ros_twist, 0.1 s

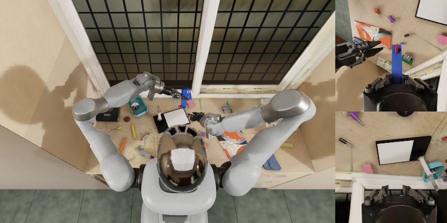R 450 -101 251, 64 35 -69, -33 93 17, 33. L 530 -69 313, 1 -82 -57, 85 30 -42, 23. Camera -151 26 1309, 50 2 -86, 0 -100 -2

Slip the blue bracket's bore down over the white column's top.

right_twist: {linear: {x: 0.000, y: 0.000, z: 0.000}, angular: {x: 0.00, y: 0.00, z: 0.00}}
right_gripper: {position: 0.034}
left_twist: {linear: {x: 0.038, y: 0.015, z: 0.055}, angular: {x: -0.03, y: -0.05, z: 0.03}}
left_gripper: {position: 0.000}
